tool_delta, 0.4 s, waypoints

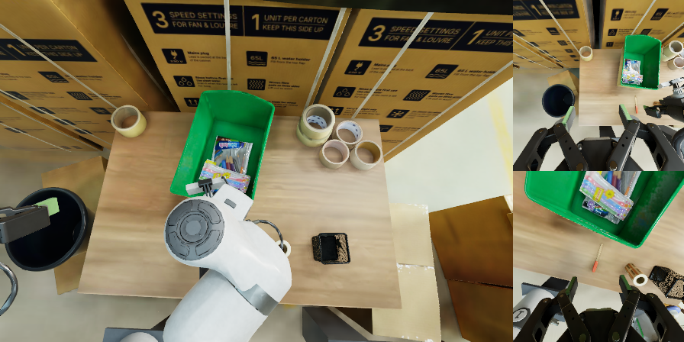R -81 630 36, -3 100 3, 96 3 27, 82. L -363 395 73, 1 87 49, 100 0 -1, 86. Camera 796, 0 95 31, 100 0 0

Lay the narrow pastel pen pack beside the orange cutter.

R635538494508508417499
